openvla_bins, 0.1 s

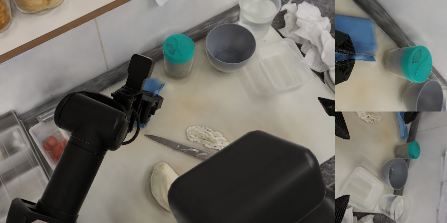R 373 -66 1010, -63 -18 76, 60 -72 33, 95. L -39 -40 1116, 26 -19 95, 92 35 -18, 9. Camera 1066, 0 -44 -90

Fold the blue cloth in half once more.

128 128 128 128 128 128 255 116 121 127 128 127 128 0
